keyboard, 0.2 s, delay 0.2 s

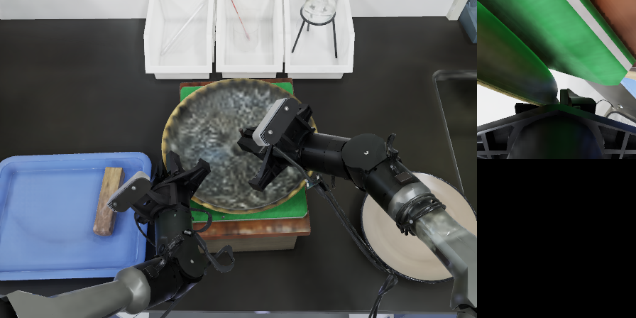R 7 653 394, -72 50 48, -52 5 -85, 5. L -135 693 371, -17 28 94, -73 60 -31, 8. Camera 869, -2 88 48, 100 2 0

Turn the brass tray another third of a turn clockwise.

R> x5 L> a2 r2 w17 e7 l1 x8
